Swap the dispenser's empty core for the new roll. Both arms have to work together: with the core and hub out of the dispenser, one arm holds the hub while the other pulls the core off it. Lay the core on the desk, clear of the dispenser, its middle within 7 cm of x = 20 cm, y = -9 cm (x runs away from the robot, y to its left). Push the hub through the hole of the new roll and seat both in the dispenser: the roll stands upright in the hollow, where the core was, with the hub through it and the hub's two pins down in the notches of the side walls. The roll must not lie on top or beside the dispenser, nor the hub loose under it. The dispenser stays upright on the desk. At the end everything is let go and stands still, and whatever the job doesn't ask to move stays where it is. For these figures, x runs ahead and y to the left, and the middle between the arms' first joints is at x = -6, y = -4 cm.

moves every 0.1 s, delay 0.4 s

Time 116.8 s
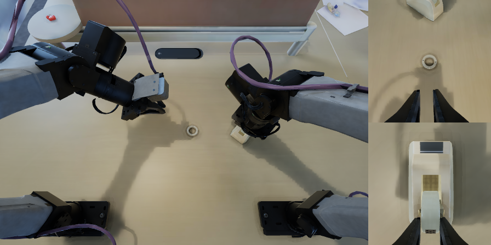C567 R553624301518597518575498434018 L489601304571571500500499400012

R499500501501500500514
R499500501501500500511
R500500501500500500507
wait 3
R501499500
R501498500
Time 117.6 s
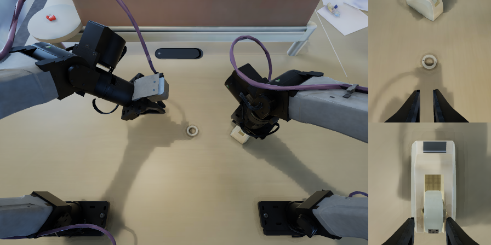C567 R553624302518597518575499434029 L489601304571571500500499400012

R500495499
R499493499
R498488498
R497483499
R495476498
R494471497
R494464496
R495459494
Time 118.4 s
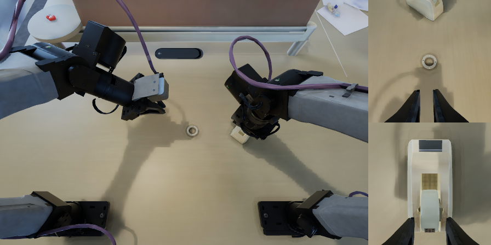C567 R553624301519597517575497434029 L489601304571571500500499400012

R498468494
R500480494
R502490494
R501492497
R500492499
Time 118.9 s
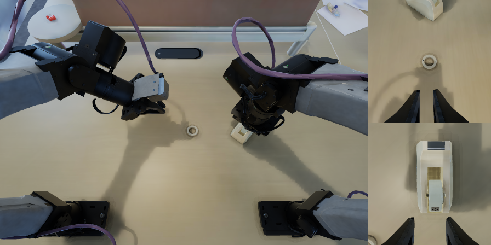C567 R550615301518597518575498434029 L489601304571571500500499400012

R499492499
R498492500
R498493501
R499496502
hold
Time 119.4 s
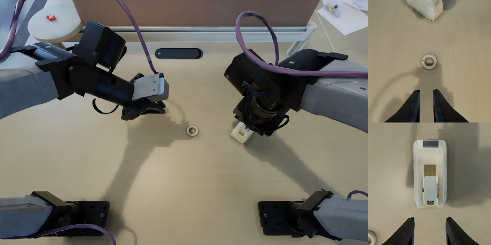C567 R551613299519597516575496433029 L489601304571571500500499400012

hold
hold
hold
hold
hold
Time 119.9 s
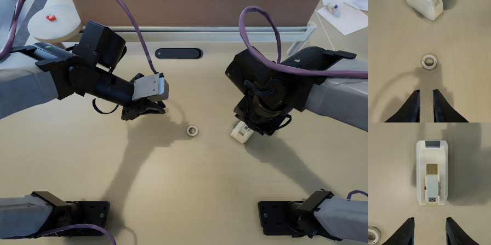C567 R551611299518597518575498434029 L489601304571571500500499400012

hold
hold
hold
hold
hold
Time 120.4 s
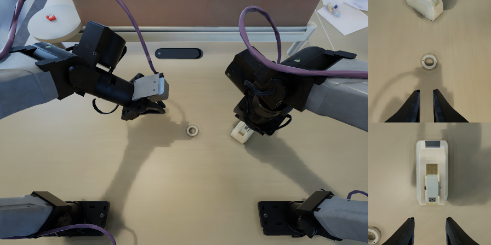C567 R551611299518597518575498434029 L489601304571571500500499400012

hold
hold
hold
hold
hold
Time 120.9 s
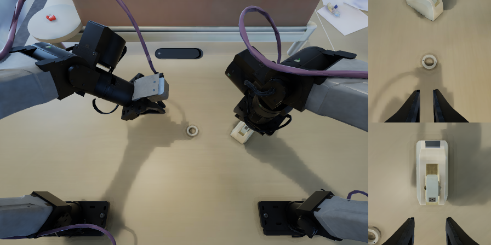C567 R551611299518597518575498434029 L489601304571571500500499400012

done
